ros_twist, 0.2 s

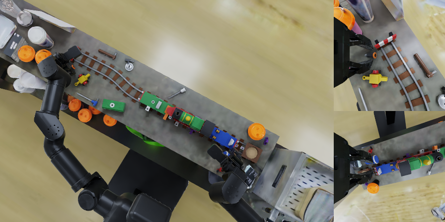R 450 -207 188, 26 -1 -96, 94 -20 26, 28. L 407 740 23, 11 10 -99, -43 -89 -13, 39. Camera 389 102 1438, 6 4 -100, 52 -85 0

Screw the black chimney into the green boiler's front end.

right_twist: {linear: {x: 0.000, y: 0.000, z: 0.000}, angular: {x: 0.00, y: 0.00, z: 0.00}}
right_gripper: {position: 0.030}
left_twist: {linear: {x: -0.001, y: 0.001, z: -0.010}, angular: {x: 0.00, y: 0.00, z: 0.00}}
left_gripper: {position: 0.038}
